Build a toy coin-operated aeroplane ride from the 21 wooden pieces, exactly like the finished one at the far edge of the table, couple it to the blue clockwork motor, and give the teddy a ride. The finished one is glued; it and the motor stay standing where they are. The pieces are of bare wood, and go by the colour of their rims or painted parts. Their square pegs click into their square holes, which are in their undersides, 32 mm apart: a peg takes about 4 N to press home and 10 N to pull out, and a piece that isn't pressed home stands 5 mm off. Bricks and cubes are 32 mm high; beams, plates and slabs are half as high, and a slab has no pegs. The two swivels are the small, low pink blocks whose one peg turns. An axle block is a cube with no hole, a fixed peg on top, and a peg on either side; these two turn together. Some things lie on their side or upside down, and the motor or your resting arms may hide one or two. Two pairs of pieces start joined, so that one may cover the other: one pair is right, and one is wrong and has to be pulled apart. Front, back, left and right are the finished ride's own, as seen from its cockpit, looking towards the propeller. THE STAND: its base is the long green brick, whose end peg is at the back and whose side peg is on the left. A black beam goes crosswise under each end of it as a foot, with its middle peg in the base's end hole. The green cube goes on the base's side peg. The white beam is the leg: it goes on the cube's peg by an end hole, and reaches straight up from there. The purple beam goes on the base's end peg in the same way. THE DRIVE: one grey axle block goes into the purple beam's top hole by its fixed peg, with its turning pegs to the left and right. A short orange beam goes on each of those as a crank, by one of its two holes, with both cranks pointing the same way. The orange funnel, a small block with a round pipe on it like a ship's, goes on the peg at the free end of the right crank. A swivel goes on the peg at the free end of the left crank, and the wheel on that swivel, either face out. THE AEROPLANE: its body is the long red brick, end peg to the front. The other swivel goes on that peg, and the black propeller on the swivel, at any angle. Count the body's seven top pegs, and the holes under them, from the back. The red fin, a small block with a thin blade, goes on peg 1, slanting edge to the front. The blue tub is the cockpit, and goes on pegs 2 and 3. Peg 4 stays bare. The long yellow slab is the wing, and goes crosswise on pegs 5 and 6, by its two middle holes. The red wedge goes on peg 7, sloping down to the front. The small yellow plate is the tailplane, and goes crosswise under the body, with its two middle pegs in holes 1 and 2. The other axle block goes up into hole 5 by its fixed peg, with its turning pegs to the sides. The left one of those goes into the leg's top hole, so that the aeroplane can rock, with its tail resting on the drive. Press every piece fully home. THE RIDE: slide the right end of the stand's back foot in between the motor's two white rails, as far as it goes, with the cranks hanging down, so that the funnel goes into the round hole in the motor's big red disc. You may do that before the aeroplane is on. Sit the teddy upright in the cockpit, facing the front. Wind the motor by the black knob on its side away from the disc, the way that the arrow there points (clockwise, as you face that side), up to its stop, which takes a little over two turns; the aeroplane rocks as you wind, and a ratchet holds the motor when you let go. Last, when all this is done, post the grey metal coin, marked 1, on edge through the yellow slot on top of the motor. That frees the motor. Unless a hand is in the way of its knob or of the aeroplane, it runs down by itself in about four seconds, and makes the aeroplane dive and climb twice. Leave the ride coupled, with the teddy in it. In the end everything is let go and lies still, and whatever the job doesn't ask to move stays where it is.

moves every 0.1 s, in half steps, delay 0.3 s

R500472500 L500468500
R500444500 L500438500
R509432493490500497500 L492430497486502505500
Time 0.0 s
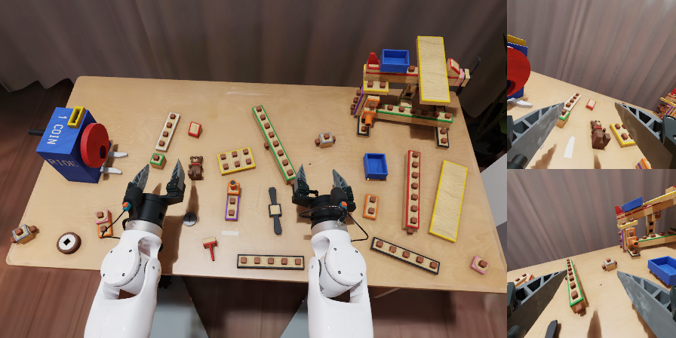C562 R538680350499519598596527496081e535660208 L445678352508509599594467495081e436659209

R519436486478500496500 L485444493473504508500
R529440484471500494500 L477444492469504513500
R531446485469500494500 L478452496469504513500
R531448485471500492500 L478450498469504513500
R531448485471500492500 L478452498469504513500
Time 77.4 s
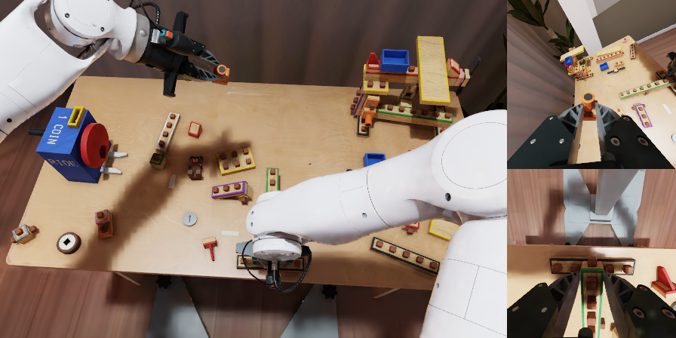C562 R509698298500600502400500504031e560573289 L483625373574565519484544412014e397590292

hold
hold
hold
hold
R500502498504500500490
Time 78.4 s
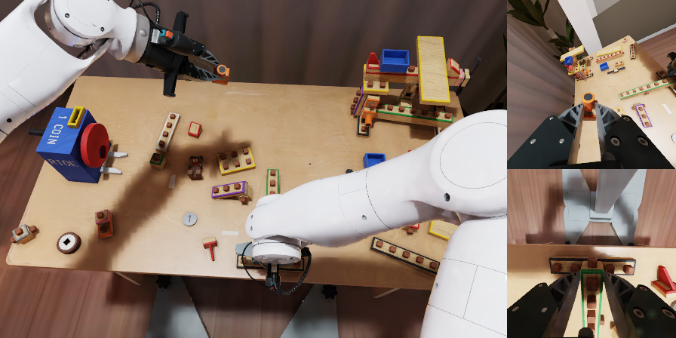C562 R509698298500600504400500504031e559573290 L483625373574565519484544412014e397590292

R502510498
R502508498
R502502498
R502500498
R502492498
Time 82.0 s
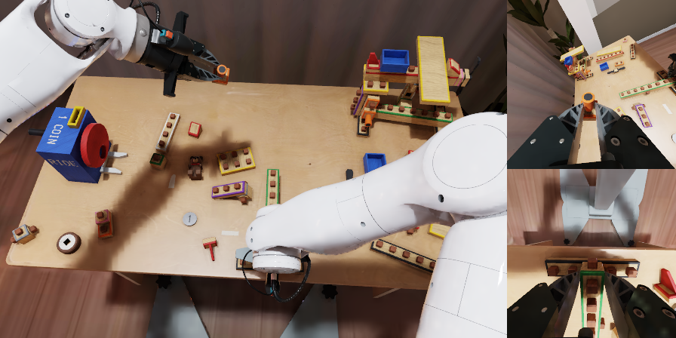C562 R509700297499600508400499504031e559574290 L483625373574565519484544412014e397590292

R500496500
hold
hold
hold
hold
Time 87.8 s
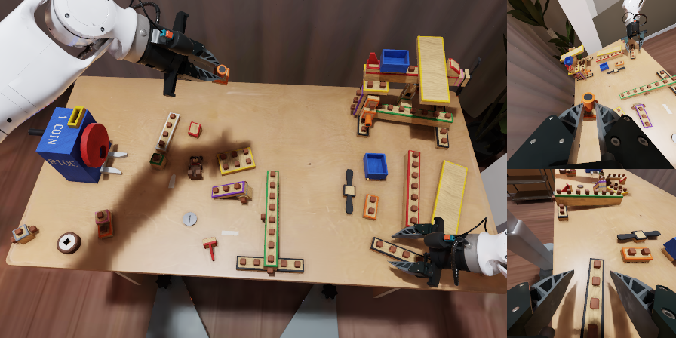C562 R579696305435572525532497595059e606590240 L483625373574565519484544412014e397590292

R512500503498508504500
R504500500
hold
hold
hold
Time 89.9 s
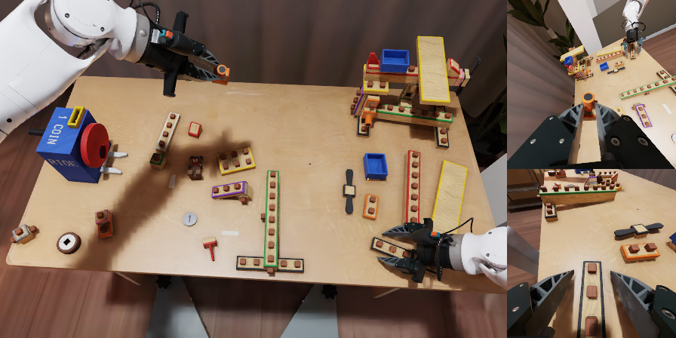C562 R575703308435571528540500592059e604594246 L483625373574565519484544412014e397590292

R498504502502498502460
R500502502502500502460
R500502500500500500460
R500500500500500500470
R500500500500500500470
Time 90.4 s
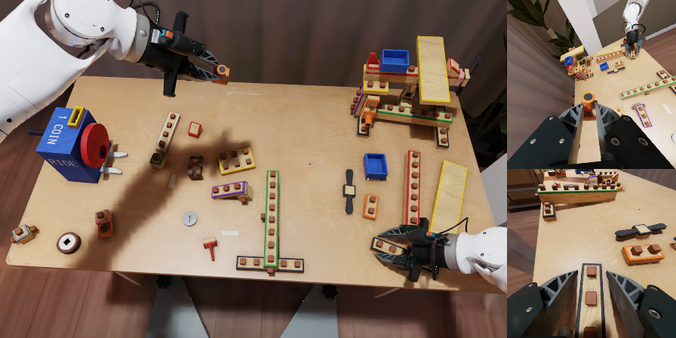C562 R574705309434570528539499592038e603594248 L483625373574565519484544412014e397590292

R500500500500500500470
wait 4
R498476502
R496450504
R480448528504504498490
R464460549506506496490
R462472545
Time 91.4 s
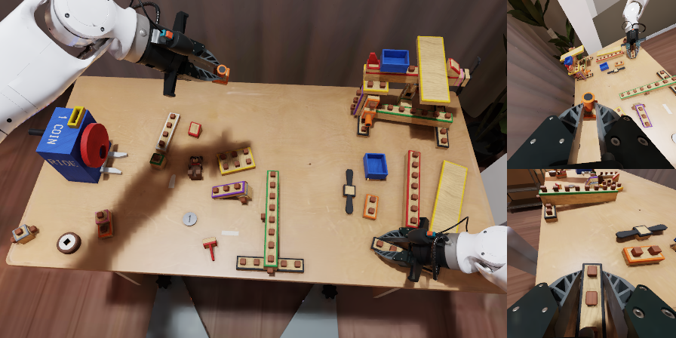C562 R574702309435571527539500592031e603593247 L483625373574565519484544412014e397590292

R462480547504502496490
R456486554503504494490
R447482559504502496490
R467488535
R467494535502502498490e493506517
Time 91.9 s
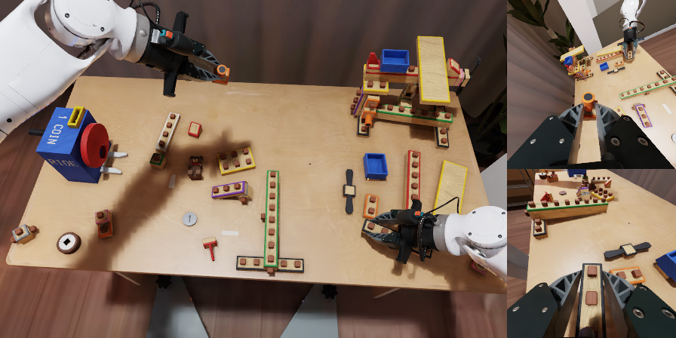C562 R565695320440573532543496590031e604590246 L483625373574565519484544412014e397590292

R462498547502506496490e490508525
R446494557504504498490
R464498531
R466502531502500500490
R462504545500504500490
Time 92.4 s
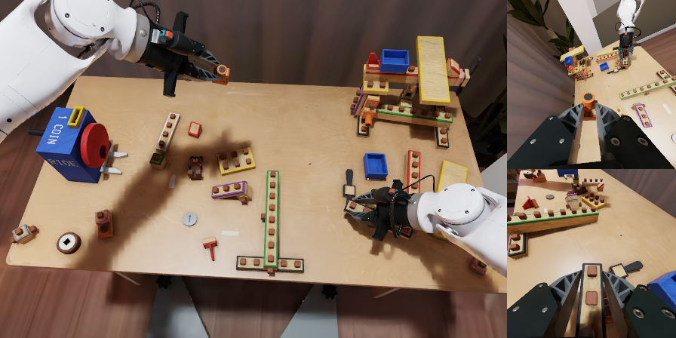C562 R557693331443574536546493588031e601590252 L483625373574565519484544412014e397590292

R447500559502504500490
R467502535
R466504531500504502490
R462504545500508502490
R448500556500504502490
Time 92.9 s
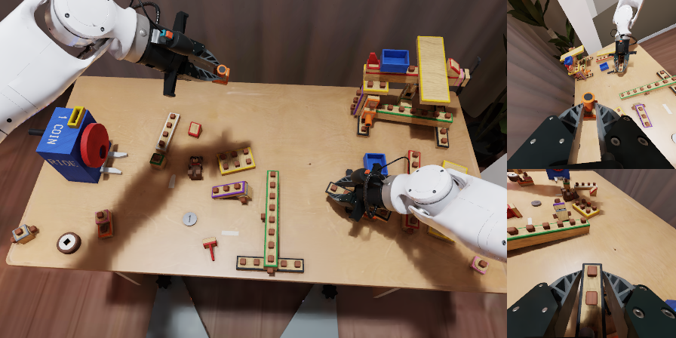C562 R546693342444573538548491587031e596591262 L483625373574565519484544412014e397590292

R467502535
R469506533500504502490e482520522
R461510543498508504490e474528528
R446508557499506506490
R465506535
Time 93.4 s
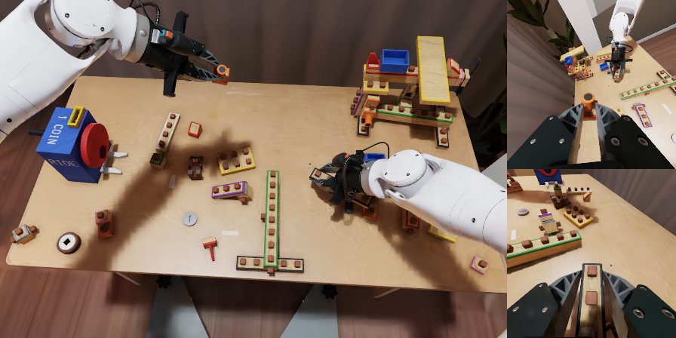C562 R539693351445573541553492585031e591593269 L483625373574565519484544412014e397590292

R466510531498504502490
R467516537498506504490
R459514540499504506490
R466512531498504504490
R480508520
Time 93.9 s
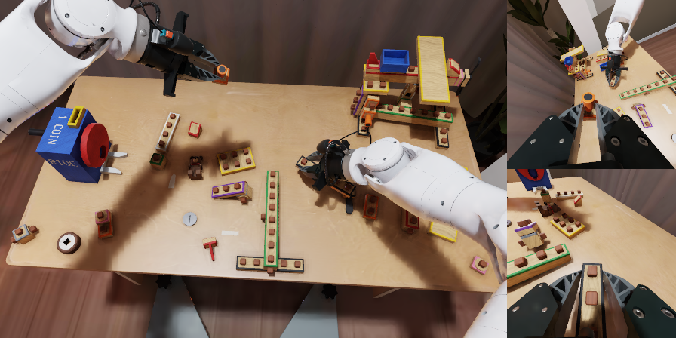C562 R530695362445571543558495582031e584598276 L483625373574565519484544412014e397590292

R485506515498502502490
R487506517
R483506515498502502490
R485506513
R487506511
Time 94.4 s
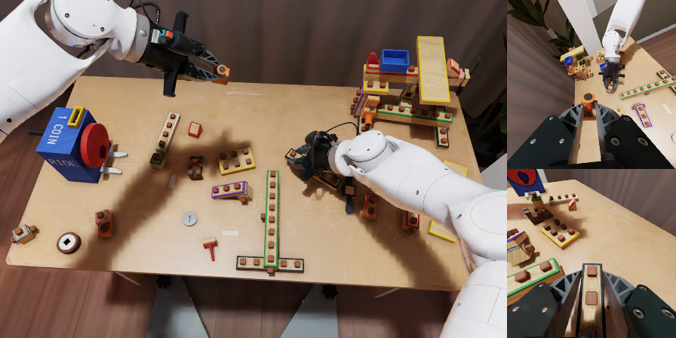C562 R524697368444570544560498580031e577603281 L483625373574565519484544412014e397590292

R489504511500502502490
R489504509
R491504509498502502490
R493502507
R496502502
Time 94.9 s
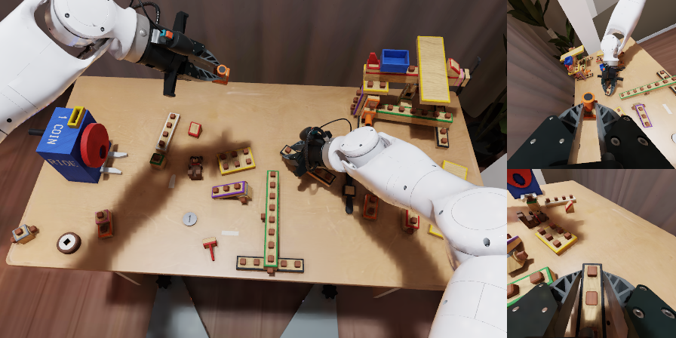C562 R521699371444570544561499579031e574605283 L483625373574565519484544412014e397590292

hold
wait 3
R498508500
R498516500
R498518498
R498516498
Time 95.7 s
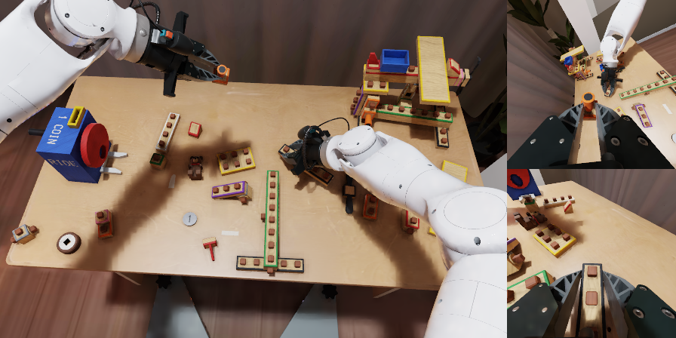C562 R520699372444570544562500579031e572606283 L483625373574565519484544412014e397590292

R498516500
R498512500
R498510498
R500508500
R500506500
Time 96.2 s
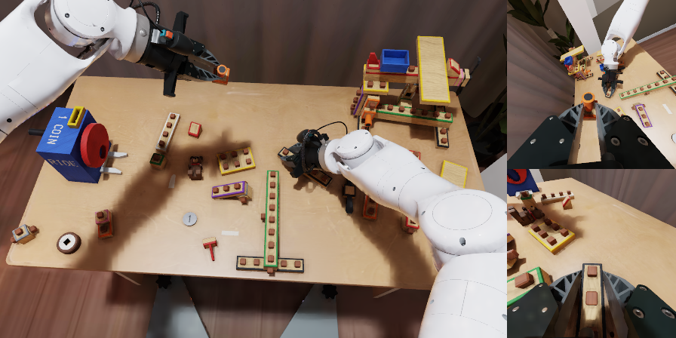C562 R520704372444570544562500579031e570609284 L483625373574565519484544412014e397590292

hold
hold
hold
R498500500500498500520
R498500500500498500520
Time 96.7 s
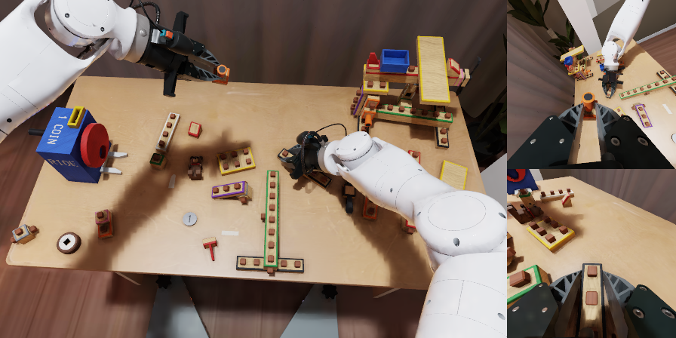C562 R520705372444570544562500579031e569610284 L483625373574565519484544412014e397590292

R500500500502500498517
hold
hold
R504500502
hold
hold
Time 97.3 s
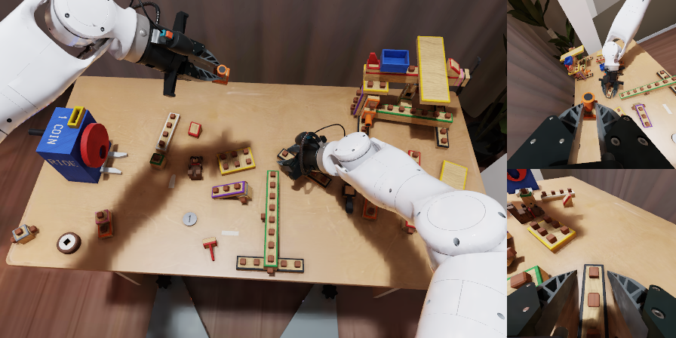C562 R519705372444570544561499579049e570610284 L483625373574565519484544412014e397590292

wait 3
R515480489
R530462475
R533450465498510500510
R522452456498520500510
R496458448498528502506
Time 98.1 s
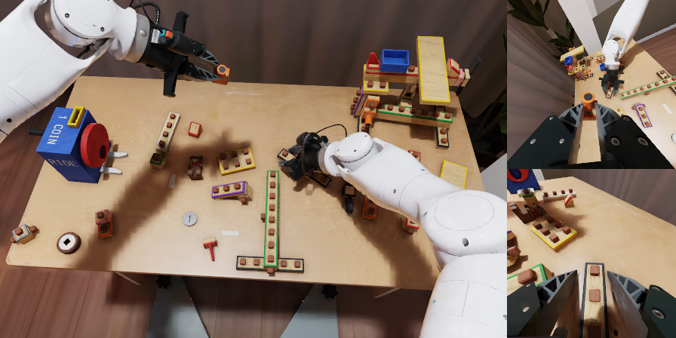C562 R521703370444570544561499579049e572608282 L483625373574565519484544412014e397590292

R483468445496534502500
R471474442496532502500
R471476444496534500500
R471480442496534500500e524514470
R469484442496532502500e516522477
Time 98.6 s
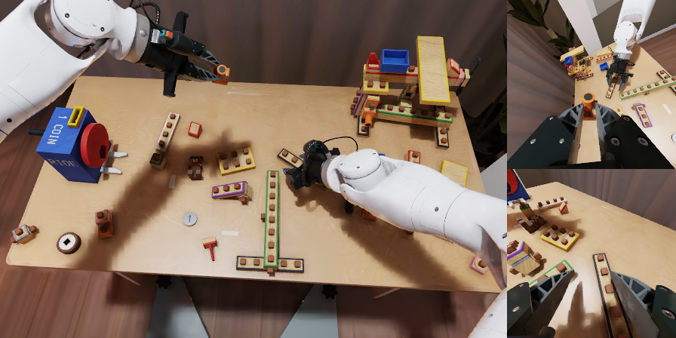C562 R523693358458571556580499560059e587599273 L483625373574565519484544412014e397590292

R469496440494534502500
R469500440496534502500
R465504441496532502500
R467512443494530500500
R473510460496518500500
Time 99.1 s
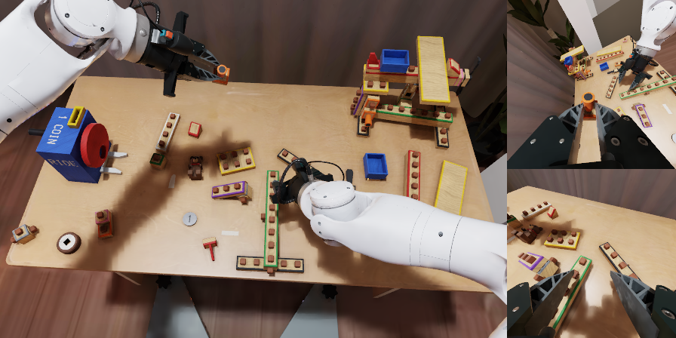C562 R518689346480573566595499530059e590602269 L483625373574565519484544412014e397590292

R473508468496514502500
R484506471498518502500
R477508470498516502500e483530507
R482508473496512500500
R487506483498506500500
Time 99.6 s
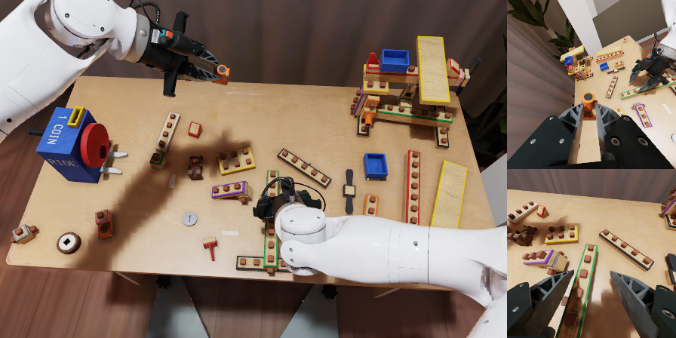C562 R514691337493574567599500511059e586607272 L483625373574565519484544412014e397590292

R489504487498506500500
R491504485498508500500
R487504483498508502500
R489506483498508502500
R489506485498508500500
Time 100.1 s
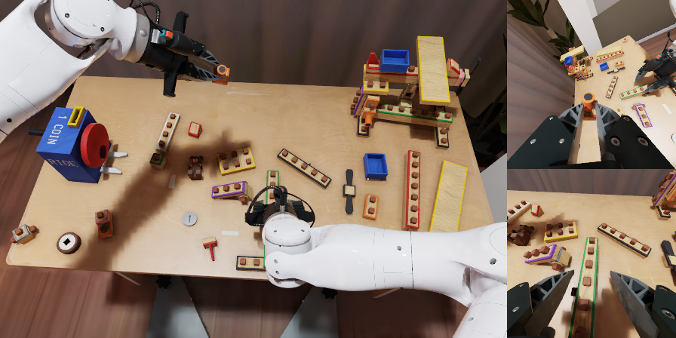C562 R512692333500575566600499501059e583611273 L483625373574565519484544412014e397590292

R491504489
R492502495
hold
hold
hold
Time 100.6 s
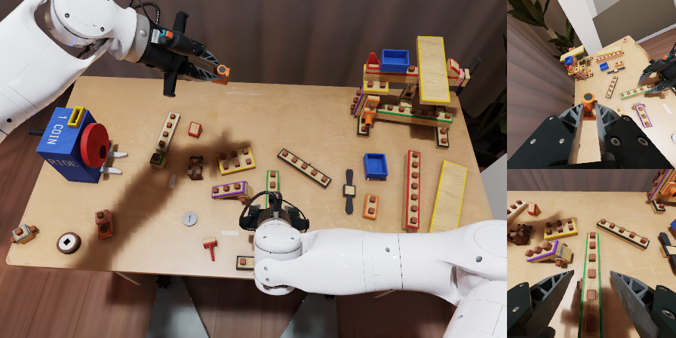C562 R511693330504575566600499495059e580613275 L483625373574565519484544412014e397590292

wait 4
R501514514
R500526524
R502528522
R499524518
R499520516
R499516512498500500500
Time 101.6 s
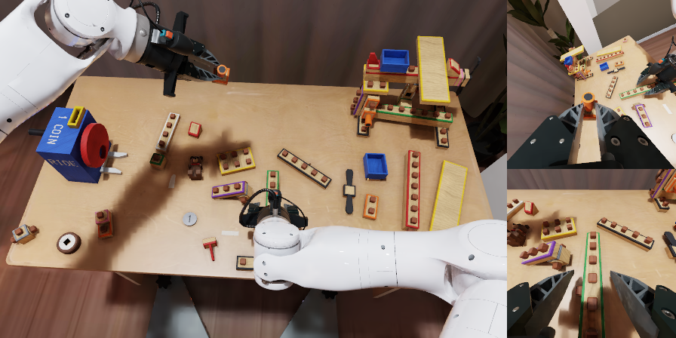C562 R510696332504575566600500495059e579614275 L483625373574565519484544412014e397590292

R499514510
R499510508
R500510506
R499510508
R501512510
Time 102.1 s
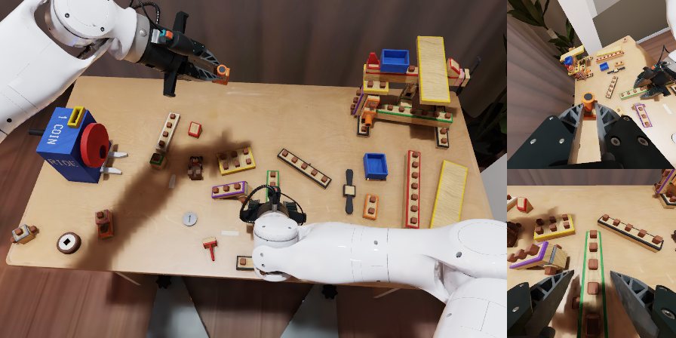C562 R510700336504576565600500494059e577616276 L483625373574565519484544412014e397590292

R499508506
R500504502500500500460
R498502498500500500460
R498500500500500500460
R498500500500500500470
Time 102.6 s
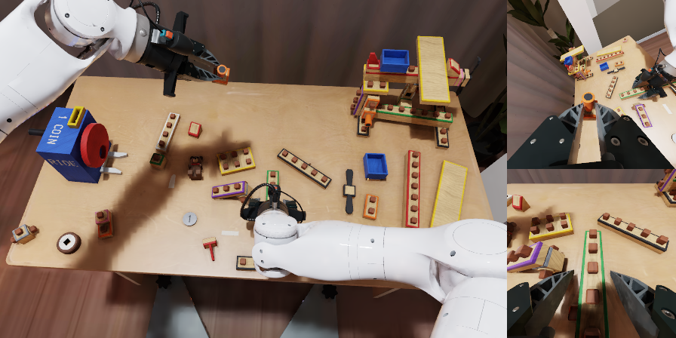C562 R511702338504576565600500494052e576617276 L483625373574565519484544412014e397590292

R500500500500500500470
R500500500500500500470
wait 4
R500474500
R500446500
R505414508502504502490
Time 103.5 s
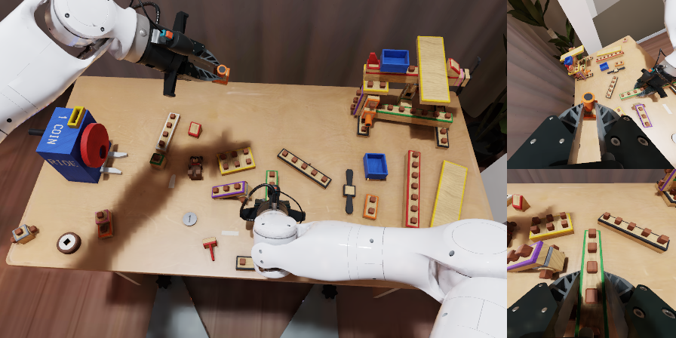C562 R510702338504576565600500494031e576616276 L483625373574565519484544412014e397590292

R511400511504508500490
R511388515506512500490
R511380515506512500490e514466501
R515376517506516500490e508464503
R520380518508522499490
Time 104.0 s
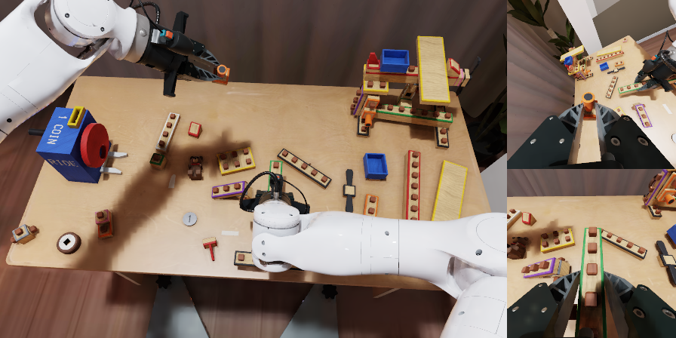C562 R512686337507576564599499490031e579610277 L483625373574565519484544412014e397590292

R524412524510528499490
R528444526510534499490
R532492521508536497490e454410546
R537510531513536493490e442422545
R526538524509526493490
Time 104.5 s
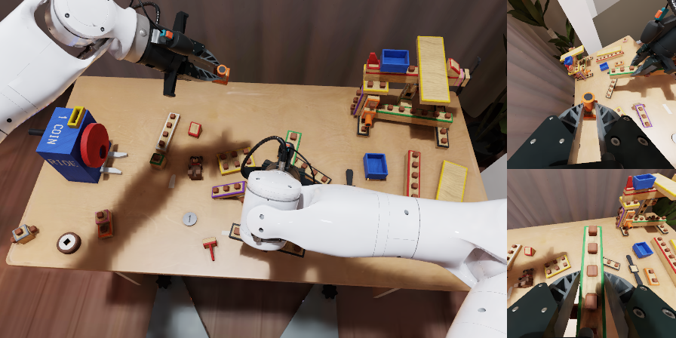C562 R518662341521573565595499469031e579602279 L483625373574565519484544412014e397590292

R513556517506514496490
R511572507502512498490
R508552501500508498490e469502515
R506550501502506498490e465498517
R507548511504506498490
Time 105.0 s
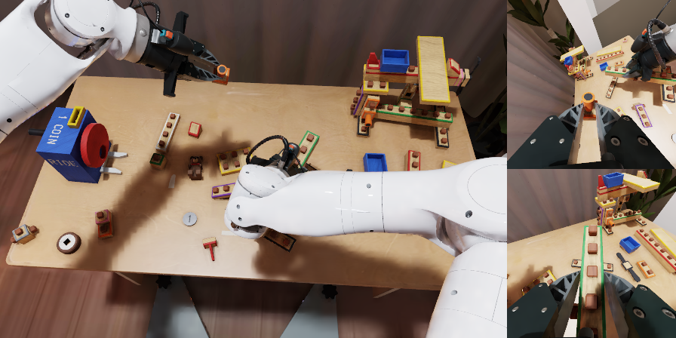C562 R524670345539568562585500447031e569593287 L483625373574565519484544412014e397590292

R506556505502506498490
R504550502502506498490
R502530500e477500510
R502522502e479492510
R503516508502502500490
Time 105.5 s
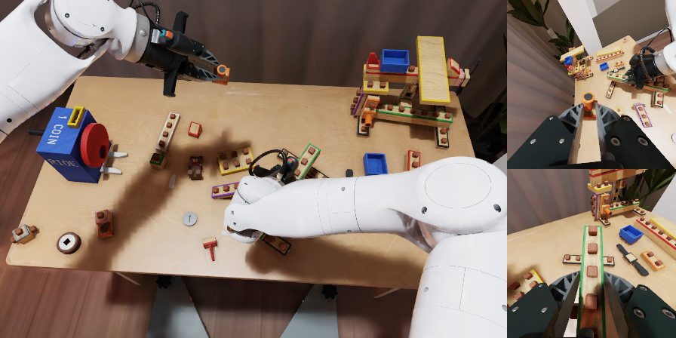C562 R526684346544567560581500441031e562597290 L483625373574565519484544412014e397590292

R504518506
R502518502
R500516500500502500490e482500505
R500516500e481498508
R500512504
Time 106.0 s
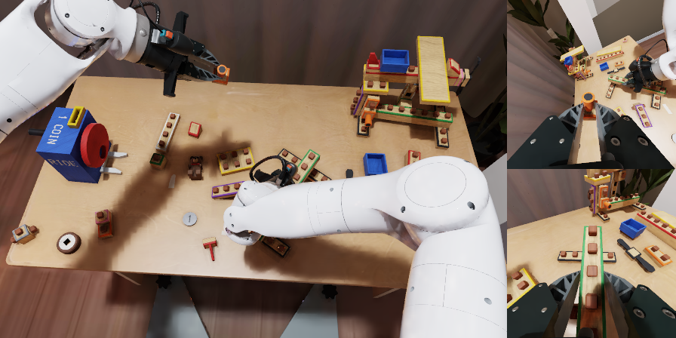C562 R527690346545567559580500439031e558599291 L483625373574565519484544412014e397590292

R502512506502502498490
R502510504
hold
hold
hold
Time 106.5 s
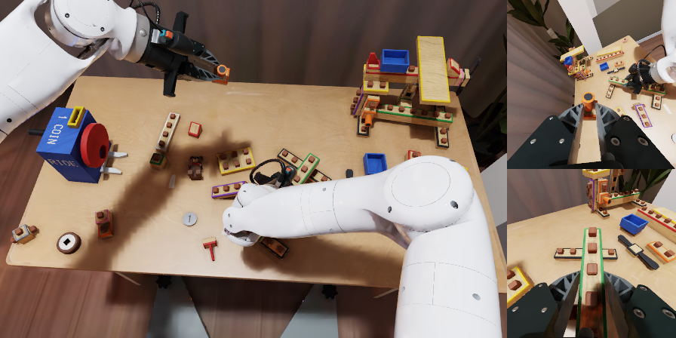C562 R527694347546567558579500438031e556600292 L483625373574565519484544412014e397590292

hold
R495500506498500502490
R489502511496500504490
R487502513496500504490
R489504511496500504490
R493502509
R497506506498500502490e490494503
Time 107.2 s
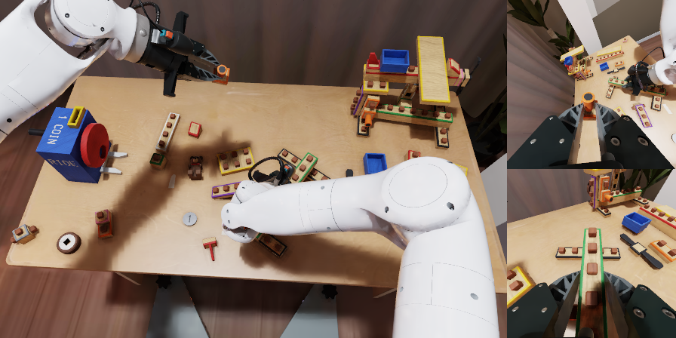C562 R526694348545568557578500438031e555601292 L483625373574565519484544412014e397590292

R496512504e488496503
R497508506498500500490
R498504504
hold
hold
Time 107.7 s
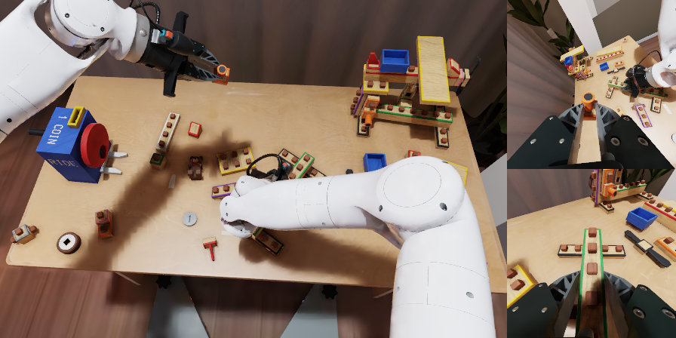C562 R524696349544571555578500438031e554601292 L483625373574565519484544412014e397590292

hold
R498500500
R498502500
R498504500
hold
R498504500
R500506500498500502490
R500508500496500504490
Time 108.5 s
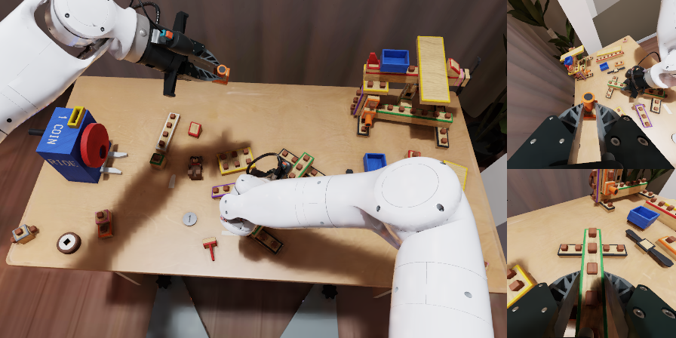C562 R524697350544571555578500438031e553602292 L483625373574565519484544412014e397590292

R502508500
R502506498e496494502
R502506496e494494502
R504506496
R504506496
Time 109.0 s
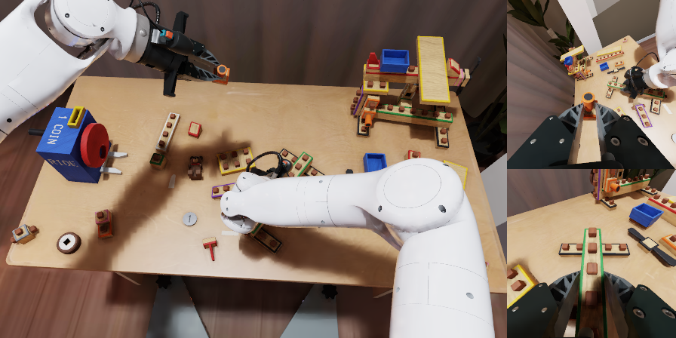C562 R523697350542573554578501438031e554602292 L483625373574565519484544412014e397590292

R504506496
R504506496
R504506496
R504506496
R504506496
R504506496
R504506496
R504506496
R504506496
R504500496
R504496496
R504496496502500498490
R504496498506500496490
R502498498506500496490
hold
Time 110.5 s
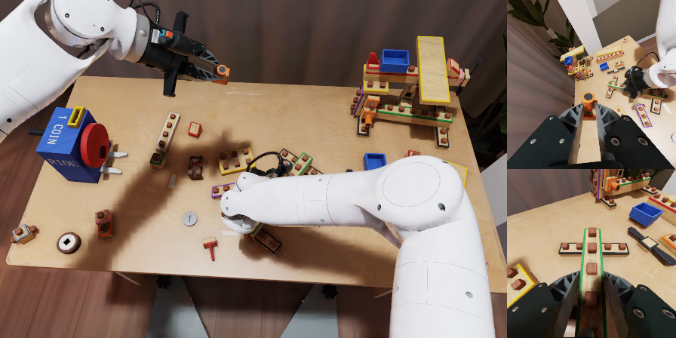C562 R523697350542573554578501438031e553601292 L483625373574565519484544412014e397590292

hold
hold
hold
R502500500
R502502500500500498490
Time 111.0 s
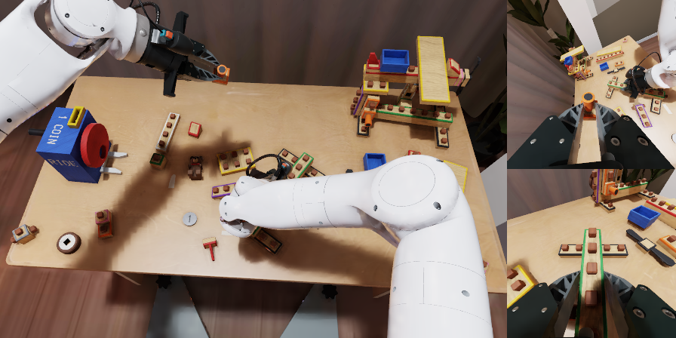C562 R524697350544570556578501438031e552601293 L483625373574565519484544412014e397590292

R502504500
R502506500498500500490
R502508500
R502508500496500502490
R502506500
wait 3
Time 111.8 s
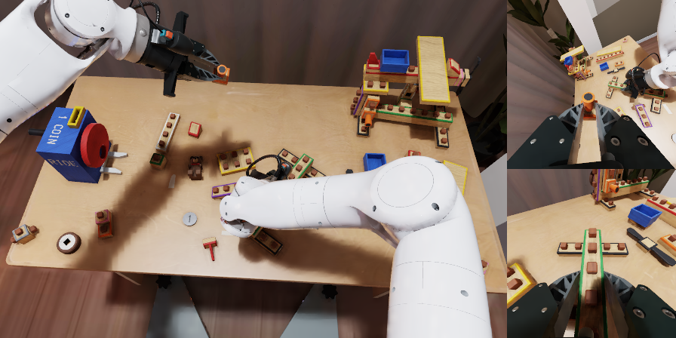C562 R524698350543571555579500438031e552601293 L483625373574565519484544412014e397590292

R500504500
R500508500
R500510500
R500512500
R500512500
R500514498
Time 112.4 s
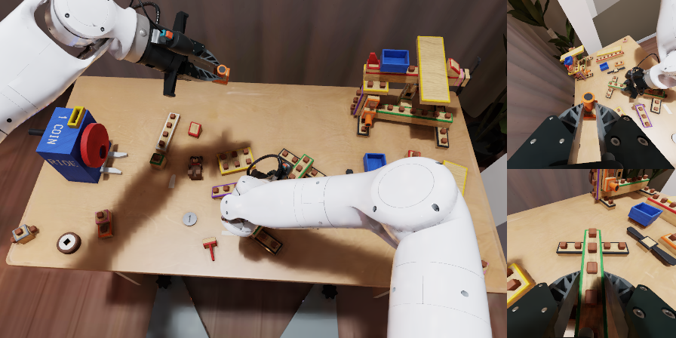C562 R524699350543572555578500438031e552602292 L483625373574565519484544412014e397590292

R500512496
R500510496
R500500500
R500500500
hold
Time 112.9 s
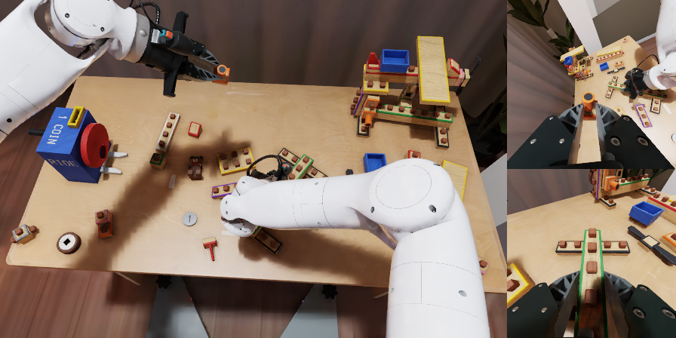C562 R524700350543571555578500438031e552603292 L483625373574565519484544412014e397590292

hold
hold
R500494498
R500488496
R500488498
R502492500
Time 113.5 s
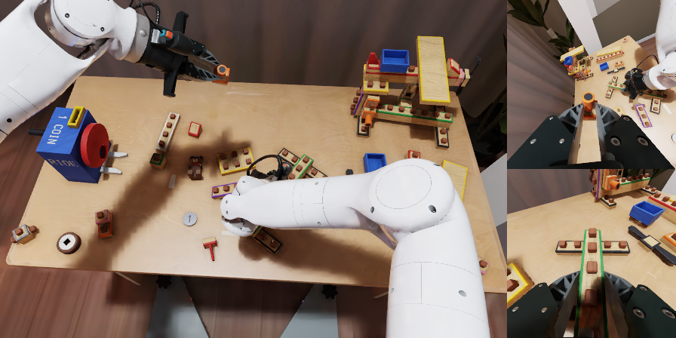C562 R524700350543572555578500438031e552603292 L483625373574565519484544412014e397590292

hold
hold
hold
hold
hold
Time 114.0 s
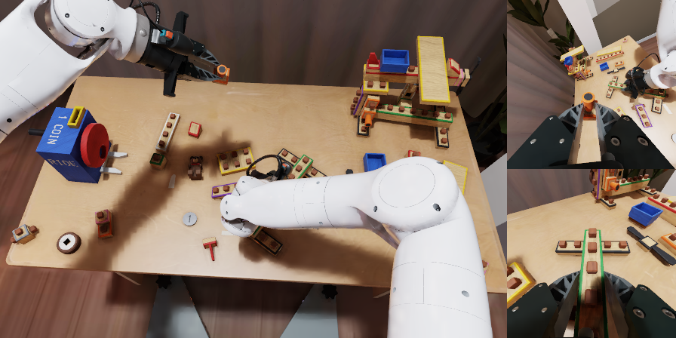C562 R524699349543572555579500438031e553601292 L483625373574565519484544412014e397590292

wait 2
R500474500500498500490
R502446500500496500490
R508458505502482502490
R517484509502470502490
R530506502500464500490
R530508502500462500490
R530508500500462498490
R528508500500466498490
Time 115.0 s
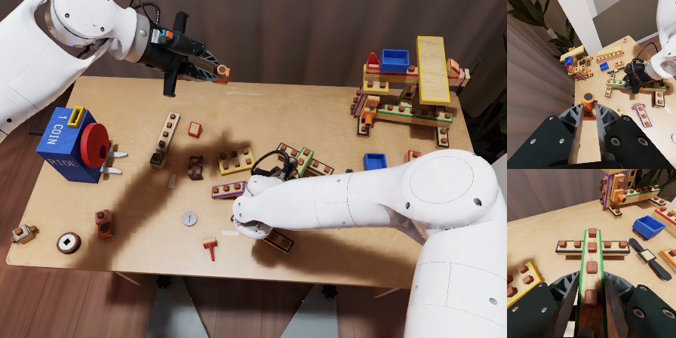C562 R525692350533572561587501451031e561595291 L483625373574565519484544412014e397590292

R520506500500480500490e538498479
R518504501500482500490e534500479
R512506499500478502490
R518506499500478500490
R514502501500486498490
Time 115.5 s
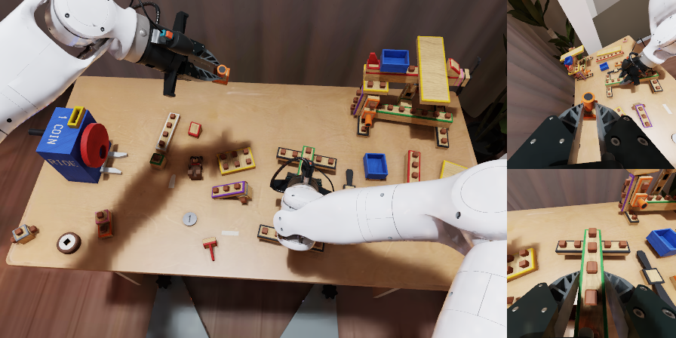C562 R531694351513571569598501480031e573591285 L483625373574565519484544412014e397590292

R512502501500486500490
R508504501500480500490
R514504501500486500490
R508502501500494500490
R504500502
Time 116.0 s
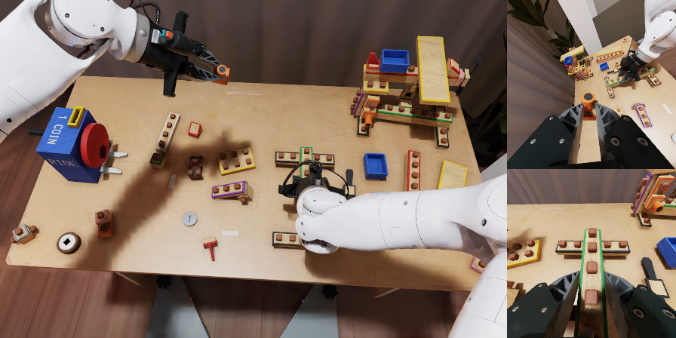C562 R533695350501571570600501498031e578590281 L483625373574565519484544412014e397590292

hold
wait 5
R498506502
R498512502
R496518500498498500490
R494516500
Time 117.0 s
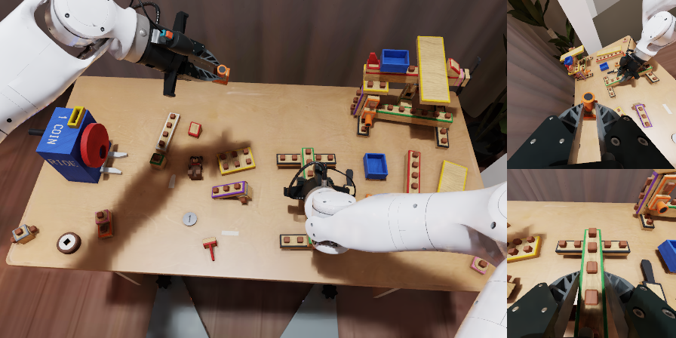C562 R535695351500571570600501500031e580589280 L483625373574565519484544412014e397590292

R496510500
R496510498
R496514498
R496510498
R496504498
